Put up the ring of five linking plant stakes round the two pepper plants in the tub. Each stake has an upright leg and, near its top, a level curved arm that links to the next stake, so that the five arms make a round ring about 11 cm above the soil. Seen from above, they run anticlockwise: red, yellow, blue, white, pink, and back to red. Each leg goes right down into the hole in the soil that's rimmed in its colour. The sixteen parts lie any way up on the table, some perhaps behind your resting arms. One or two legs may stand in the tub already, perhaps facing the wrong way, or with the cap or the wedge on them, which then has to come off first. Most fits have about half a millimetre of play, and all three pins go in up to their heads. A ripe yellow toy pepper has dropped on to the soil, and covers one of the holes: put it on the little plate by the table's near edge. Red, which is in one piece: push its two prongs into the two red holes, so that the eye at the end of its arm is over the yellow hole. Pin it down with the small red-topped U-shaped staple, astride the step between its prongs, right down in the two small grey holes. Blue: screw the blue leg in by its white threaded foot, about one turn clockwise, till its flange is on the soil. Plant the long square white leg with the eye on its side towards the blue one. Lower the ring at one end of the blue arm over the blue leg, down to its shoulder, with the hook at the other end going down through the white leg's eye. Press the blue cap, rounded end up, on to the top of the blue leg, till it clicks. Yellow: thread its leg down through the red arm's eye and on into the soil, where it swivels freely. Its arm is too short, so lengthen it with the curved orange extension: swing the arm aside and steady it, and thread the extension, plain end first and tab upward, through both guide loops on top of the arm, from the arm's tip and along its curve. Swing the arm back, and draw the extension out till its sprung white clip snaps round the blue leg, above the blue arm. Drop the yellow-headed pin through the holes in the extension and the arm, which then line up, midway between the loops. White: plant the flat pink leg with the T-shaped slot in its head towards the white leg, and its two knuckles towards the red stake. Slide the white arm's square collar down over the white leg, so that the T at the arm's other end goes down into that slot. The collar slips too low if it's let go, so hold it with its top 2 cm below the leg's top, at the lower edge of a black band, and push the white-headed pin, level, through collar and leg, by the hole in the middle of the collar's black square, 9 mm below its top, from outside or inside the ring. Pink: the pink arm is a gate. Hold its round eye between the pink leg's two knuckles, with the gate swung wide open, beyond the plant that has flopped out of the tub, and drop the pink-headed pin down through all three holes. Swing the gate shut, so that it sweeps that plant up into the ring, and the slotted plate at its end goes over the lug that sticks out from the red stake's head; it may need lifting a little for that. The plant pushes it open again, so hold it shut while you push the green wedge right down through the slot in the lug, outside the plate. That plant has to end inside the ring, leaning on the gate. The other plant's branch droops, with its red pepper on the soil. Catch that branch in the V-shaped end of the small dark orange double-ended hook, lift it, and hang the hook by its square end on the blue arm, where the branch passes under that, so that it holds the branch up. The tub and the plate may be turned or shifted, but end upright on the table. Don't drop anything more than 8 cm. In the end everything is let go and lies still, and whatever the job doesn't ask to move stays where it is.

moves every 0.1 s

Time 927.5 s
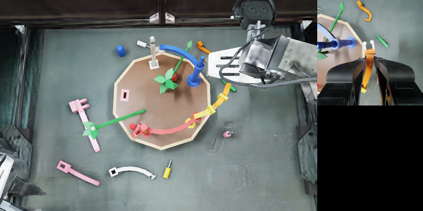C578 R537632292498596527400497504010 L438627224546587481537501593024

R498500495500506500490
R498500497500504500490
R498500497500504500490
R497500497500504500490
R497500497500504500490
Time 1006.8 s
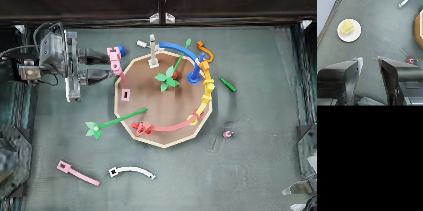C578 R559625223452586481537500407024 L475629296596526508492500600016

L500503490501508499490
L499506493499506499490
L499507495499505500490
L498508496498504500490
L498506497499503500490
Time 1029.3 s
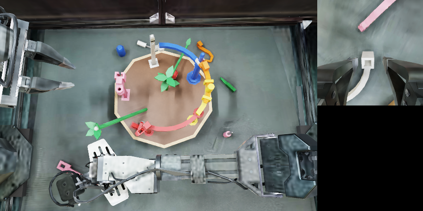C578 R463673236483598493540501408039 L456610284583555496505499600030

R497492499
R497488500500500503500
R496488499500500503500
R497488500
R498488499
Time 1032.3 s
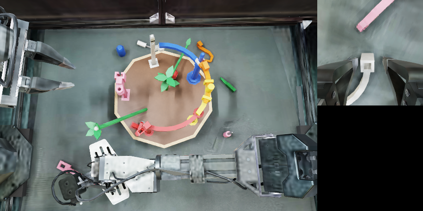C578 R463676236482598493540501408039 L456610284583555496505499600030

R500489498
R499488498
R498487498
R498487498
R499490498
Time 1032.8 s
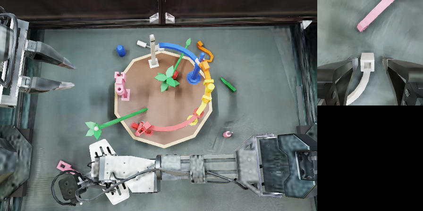C578 R463675236482598493540501408039 L456610284583555496505499600030

R499491499
R499491499
R499491498
R499491498
R499492498
R499493499
R500496499
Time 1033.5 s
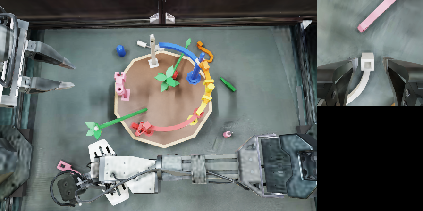C578 R463673236481598493540501408039 L456610284583555496505499600030

R500496499
R500497499
R500497499
R499497499
R500497499
R500497499
R499497499
R500497499
R500497500
R500497499
R500497499
R500499499
R500501501500500500500
R501505500500500498500
R502506501
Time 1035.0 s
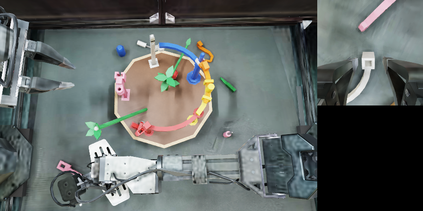C578 R463673236481598493540501408039 L456610284583555496505499600030

R501507501
R500509502500500498500
R500509502
R500509501
R501511501
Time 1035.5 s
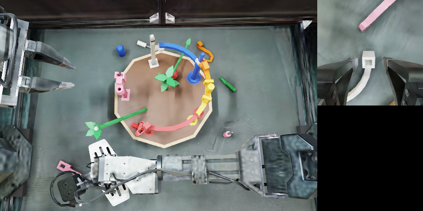C578 R463673236482598493540501408039 L456610284583555496505499600030

R501511501
R500508500
R500507500
R500506500
R500506500
R500506501
R500506501
R500506500
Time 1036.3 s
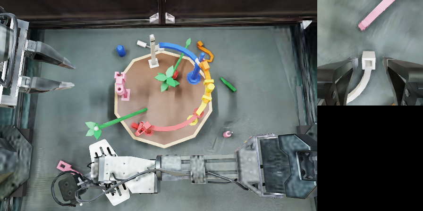C578 R463674236483598493540501408039 L456610284583555496505499600030

R500505500
R499502500
hold
hold
hold
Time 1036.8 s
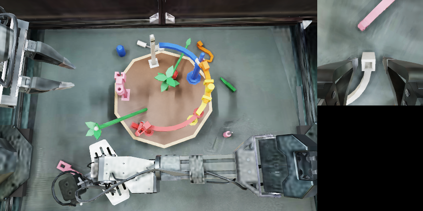C578 R463675236483598493540500408039 L456610284583555496505499600030

R500501500500500500460
R500501500500500500460
R500500500500500500475
R500501500500500500481
R500501500500500500481
R500500501500500500481
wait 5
R501492501
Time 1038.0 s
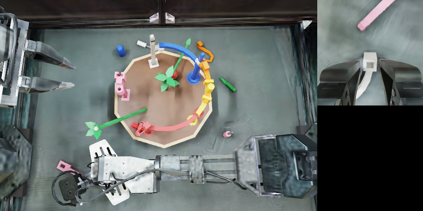C578 R463675236483598493540500408019 L456610284583555496505499600030

R502483502
R501475502
R500467503
R508465502502497501490
R515465500504493500490
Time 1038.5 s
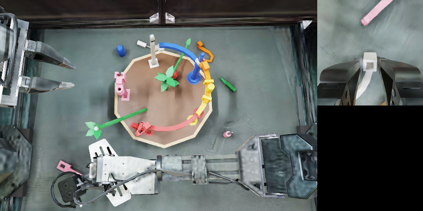C578 R466669236486599494542500409019 L456610284583555496505499600030

R523470497507488498490
R528477494508485496490
R529482492509482495490
R528482492509481495490
R527483495509481495490
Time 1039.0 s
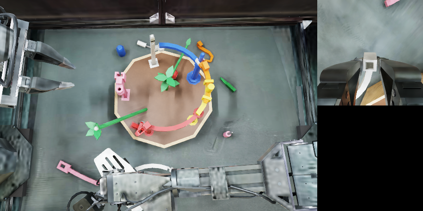C578 R477664235493600504564507423019 L456610284583555496505499600030

R526484497509481494490
R526485498509481494490
R525486497509481494490
R525486498509482494490
R524486498509482494490
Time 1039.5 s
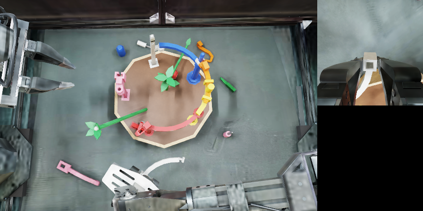C578 R486660233499599517584509447019 L456610284583555496505499600030

R524486499508481494490
R524486500508481493490
R524487500509481493490
R523487501509482493490
R523487501509482493490 L507490495501502495500
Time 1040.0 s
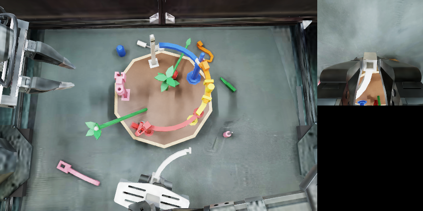C578 R494656233502596529597506475019 L456610284584555496506499600030

R523487502509481492490 L515480490502503491500
R522487502508483493490 L524474482500505486500
R520488502508484493490 L529473479498507484500
R516490503506488494490 L525477482498506486500
R516491503506488494490 L525479481496506486500
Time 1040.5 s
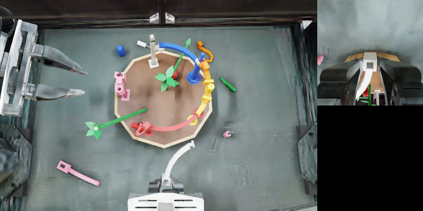C578 R501653233502592539600498499019 L465600277592538489513497599030

R517490504507487493490 L527479479494505485500
R516490503506488494490 L524483481494505487500
R516491502507487494490 L524485479492504487500
R518490504508486493490 L525484478490504486500
R515491504507489494490 L521488481491503489500
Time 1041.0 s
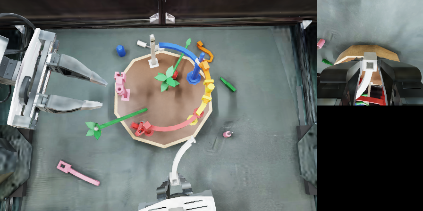C578 R506649234501588548598489518019 L476591269597516481519502598030

R516490504507488493490 L522489479488502488500
R518490505508486491490 L525487479486501486500
R515492504506489493490 L519492483489501490500
R515491503507488493490 L520497482486500492500
R517490505509486492490 L524499483483497492500
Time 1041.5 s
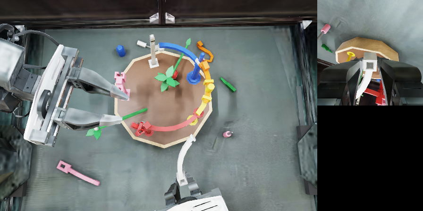C578 R510646235500583556591477534019 L486586262598495480520515597030

R520488506510483490490 L529509478479495494500
R520487505510482489490 L529517476478494497500
R518487506510484490490 L525527479479494502500
R517489507510486490490 L521533481481493506500
R514492506509489492490 L516531485485494506500
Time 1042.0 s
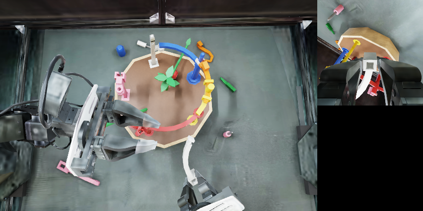C578 R516641236495576565577461551019 L498594253599490492512542590030

R514492506508490492490 L512532484488495508500
R513493505508489492490 L510535484490496509500
R514492505509489491490 L510539482490496510500
R513492506509489491490 L509540480492496511500
R513492506509490492490 L508538481493497511500
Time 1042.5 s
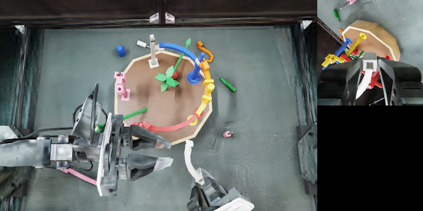C578 R519637237491569571563449558019 L503610246600503500498557582030

R512493506508491493490 L506532482495498509500
R511495505507492494490 L505526486496498507500
R510496505506493494490 L506518489498499505500
R508497505506495495490 L507512491499500504500
R507497505505496495490 L508507493
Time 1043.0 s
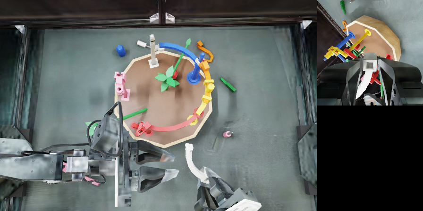C578 R521635238488565575554441560019 L505621242599515502489562578030

R508499505505497496490 L507505494501500501500
R507499505504497496490 L506503495
R507499505504497496490 L506502494501501500500
R507499505504497496490 L506501495500501500500
R507499505505497497490 L506501495
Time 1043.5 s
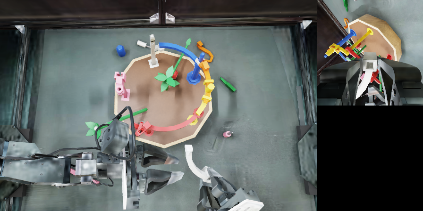C578 R522634238487564576551439561019 L508625240598518503486562577030

R506499504504497497490 L504500494501501500500
R506500504504498497490 L503498495
R506501504503499497490 L502496497
R505502504503499497490 L501495498
R505501504503499498490 L501495498
R505501504503499498490 L501495498
R505502503503500498490 L500495498
R505501503502500498490 L501495498
R504501503502499498490 L501495498
R504501503502499498490 L501495498
R504501503502500498490 L501495498
R504502503503500498490 L501494498
R504502503502500498490 L501495497
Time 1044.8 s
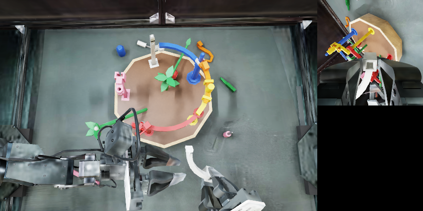C578 R523634238486563576549437560019 L508626240598519503485563577030

R504502503502500498490 L501494498502501498500
R504502503502500498490 L500496498
R504501503503499498490 L500497499
R504502503503499498490 L500496499
R504502504503500498490 L500497499
R504501504502500498490 L500497500
R504502503 L500497500
R504502503502500498490 L500497499
R504502504503500498490 L500497500
R504502504503499498490 L500497499
R504502503503499498490 L500497499
R504501503502500498490 L500497499
R504502503502499498490 L500496500
R504501504503500498490 L503498500
R504502504503500498490 L506498499
R504501503 L507499499
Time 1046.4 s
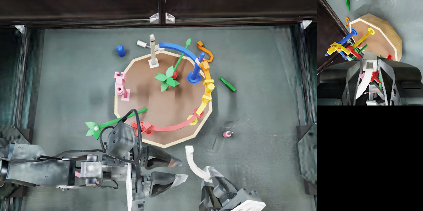C578 R523634238487563576549437560019 L510625239598519503486562577030

R504502503502499498490 L507499499500501499500
R504502503502499498490 L507499499
R503502503 L507499500500502500500
R504502504503500498490 L508498500
R504502504503500498490 L509499502
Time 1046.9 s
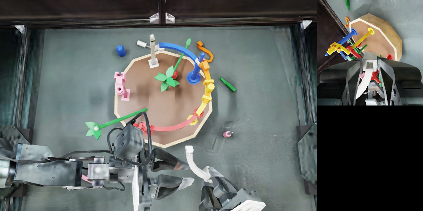C578 R523634238486563576549437561019 L513625237598519500488562578030

R504501503502499498490 L508500504
R504501504502499498490 L507499504
R504502504503500498490 L508499504499500500500
R504502504503500498490 L507499504
R504502503503499498490 L508499505
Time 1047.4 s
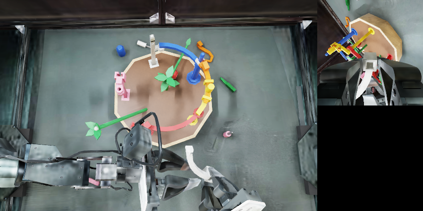C578 R523634238486563576549437561019 L516626237598519499489562577030

R504502504503500498490 L509499504500500499500
R504502503502500498490 L508498504
R504502503502500498490 L505497505
R504502503503499498490 L502497505
R504502504503500498490 L501496505
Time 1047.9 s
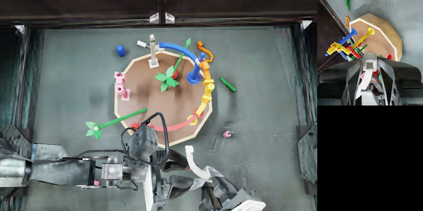C578 R523634238486563576549437561019 L518626237598519498489562578030

R504502504503500498490 L500498504
R504503503502500498490 L500498504
R504502503502500498490 L501496505
R504502504503500498490 L501496505
R504502503503499498490 L501497504
R504502503502499498490 L500498505
R504502504503500498490 L500497504
R504503503502500498490 L500497504
R504502503502500498490 L500497504
R504502504503499498490 L500497504
R504502504503500498490 L500498503
R504502503 L500498502
R504502503502500498490 L500498501
R504502503502500498490 L500497502
R504502503502499498490 L500497502
R504502504503500498490 L500497502
R504502503503500498490 L500497501
R504502504503500498490 L500497501
R504502503 L500497501
R504502503502499498490 L500497502
R504502503503499498490 L500497501
R504502503503499498490 L500498502
R504502504503500498490 L500497501
R504502504 L500497502
R504502504 L500498501
R504502503502500498490 L500497501
R504502504502500498490 L500498501
R504502504 L500498501
R504502504503500498490 L500498501
R504502504503500498490 L500498501
R504502503502499498490 L500498501
R504502503502500498490
R504503503502500498490 L500498501
R504502504503500498490
R504502504503500498490 L500498501
R504502504503500498490 L500498501
R504502504503500498490 L500498501
R504502503502499498490
R504502504502500498490
R504502504503500498490
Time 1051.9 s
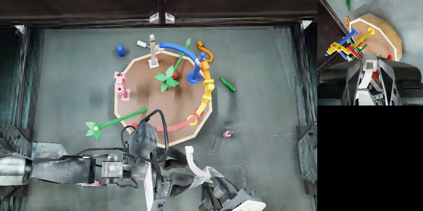C578 R523634238486563576549437561019 L518626238598519499489562577030

R504502504503500498490
R504502504503500498490
R504502504503500498490
R504502504502500498490
R504502504502500498490
R503502504
R504502503502500498490
R503503503
R504503503502499498490
R503502503 L500501500499501501470
R503502503 L500500500500501500470
R503502503 L500500501500500500483
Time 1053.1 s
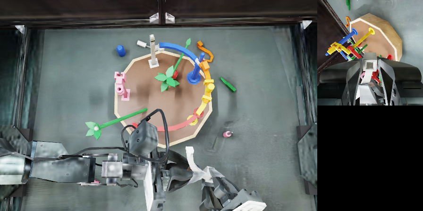C578 R523634238486563577549437560019 L518626238598519498489563577010

R503502503 L500499500500500500492
R503502503 L500499500500500500492
R503502503 L500500500500500500492
R503502503
R503503503
R503502503
R503502503
R503502503
R503502503
R503502503
R503502503
R503502503
R503502503
R503502502
R503502501
R503502501
R502502501
R503502501 L500499498
R503502501
R503502501
R503503501
R502502501
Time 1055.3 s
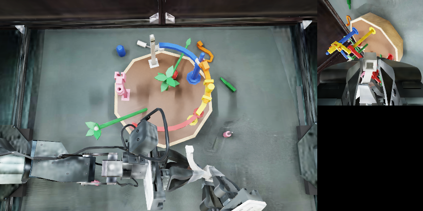C578 R523634239486562577548436560019 L518626239598519498489562577010

R502502501
R502502501
R502502501
R502502501
R502501500
R501502500
R501502501500501499516
R502502500500501499516
R502502501501501499513
hold
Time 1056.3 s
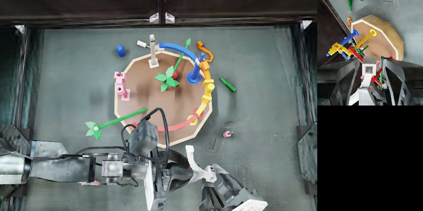C578 R524634239487562578548435560033 L518625239598519498489563577010

L499503499
R498500500 L499502500
R498500500 L499503501
R499496493 L499503501
R500492487 L499503501
R500487482 L499503501
R499485479 L499503501
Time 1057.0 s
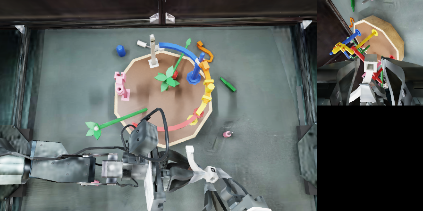C578 R525632236488561579548434558033 L519625238598519498489563577010

R499485479 L499502501
R499485479 L499503501
R498489486 L499502501
R497494491 L499503501
R497497495 L499502500
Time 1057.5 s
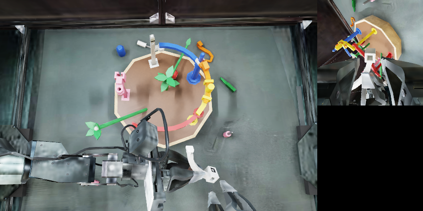C578 R526628231488561579547434558033 L519625238598519498489563577010

R497498496 L499503501
R497498497 L499503501
R497498497 L500502500
R497498497
R497498496
R497498496
R497498497
R498498497
R498499498
R498499498
R498499498
R498499498
R498498497
R498498497
R498499497
R498499498
R498499498
R498499498
R498499498
R498499498
R498499498
R498499498
R502490498498501501500 L498486504
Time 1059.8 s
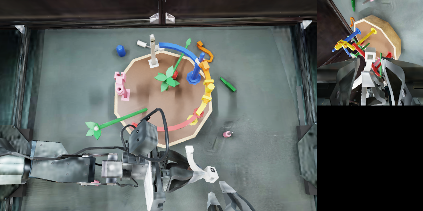C578 R526628231488561578548434558033 L518626238598520498489563577009

R505481497497503502500 L497473507
R506481496493509506500 L494463515507501497492
R506484497490514509500 L492461522514501495492
R506489497488517511500 L491469527519501495492
R505490499488518511500 L490475526521502495492
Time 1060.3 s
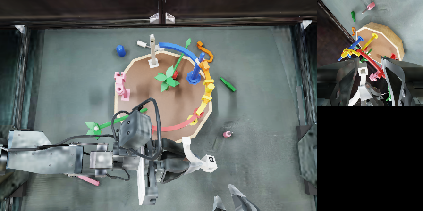C578 R529624229496568573561444555033 L516615244598518499493549587009

R505491500488519511500 L489482526522502496492
R505492499488519511500 L487486527523502496492
R505492498488519511500 L487488528522502496492
R505492498487519511500 L486489527522502496492
R505493498487519512500 L486491527522502497492
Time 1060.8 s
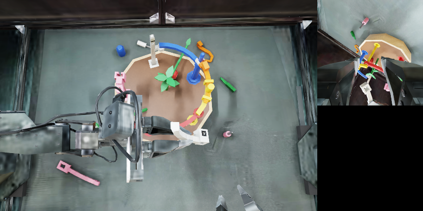C578 R532623229505579561582461543033 L511610255599513500498516599009

R506493499487519512500 L486492527522503496492
R505493498487518512500 L487493526522503496492
R505493498487518511500 L487495526522502496492
R505495497488519511500 L487495525522502497492
R505496498488519511500 L487496524521502497492
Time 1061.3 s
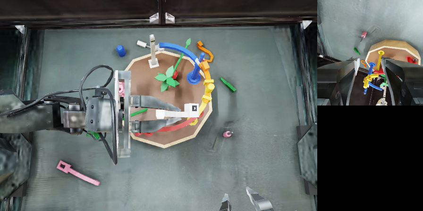C578 R535622228508589545595480523033 L506608266600509499503481598009

R506496498488519511500 L487497525521502497492
R508497498488519510500 L487498524521502496492
R508499498488519510500 L487499524520503496492
R508499498487519510500 L487500525520502497492
R508499498487518510500 L488504525520502498492
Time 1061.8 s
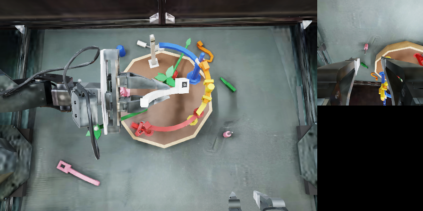C578 R537622227505596528600495497033 L501606276600504497505447585009

R508500498488519510500 L488506525520502498492
R509500497488519510500 L488507525519502498492
R508500497488519510500 L488507526519502498492
R508501497488519510500 L488508527519502498492
R508501497488519510500 L488507526519502497492
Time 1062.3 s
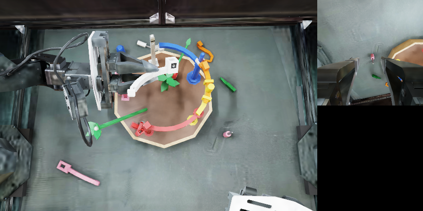C578 R541622227497599511595506470033 L496608285600503493506421562009

R509501497487519510500 L488506527519502497492
R509502496487519509500 L489505528519502496492
R509502497488520509500 L489505529519502496492
R508502496488520510500 L489506528519502497492
R509502496488519510500 L489506527519501497492
